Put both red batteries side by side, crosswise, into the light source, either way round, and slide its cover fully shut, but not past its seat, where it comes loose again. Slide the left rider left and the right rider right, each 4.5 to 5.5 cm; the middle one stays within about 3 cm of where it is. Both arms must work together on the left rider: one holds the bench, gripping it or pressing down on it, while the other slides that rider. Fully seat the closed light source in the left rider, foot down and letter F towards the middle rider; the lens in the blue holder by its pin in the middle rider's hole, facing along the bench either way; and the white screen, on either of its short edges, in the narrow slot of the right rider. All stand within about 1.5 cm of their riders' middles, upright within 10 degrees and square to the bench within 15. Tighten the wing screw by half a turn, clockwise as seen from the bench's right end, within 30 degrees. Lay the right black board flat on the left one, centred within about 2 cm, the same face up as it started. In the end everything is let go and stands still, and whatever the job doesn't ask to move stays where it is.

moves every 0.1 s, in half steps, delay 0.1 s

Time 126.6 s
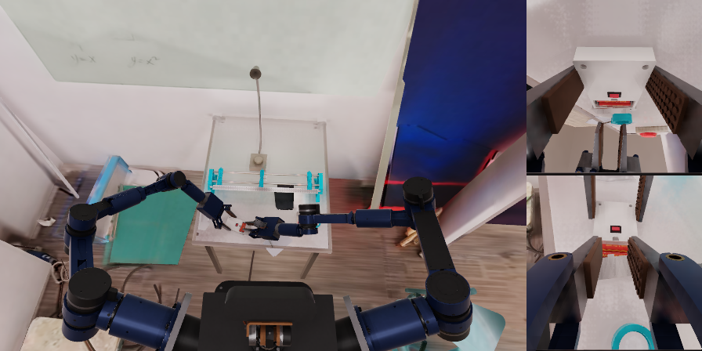C560 R486821377432567531536493593022 L471829382555580478535501594054

R500508500
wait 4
R498500499
R497502498
hold
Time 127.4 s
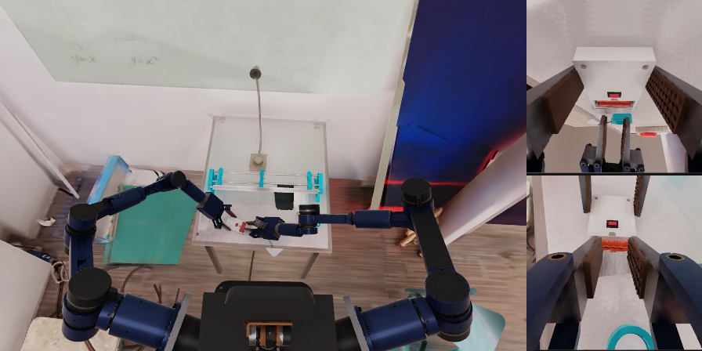C560 R486822378432567531536493593022 L471829382555580478535501594054

R497500498
hold
R498500496
hold
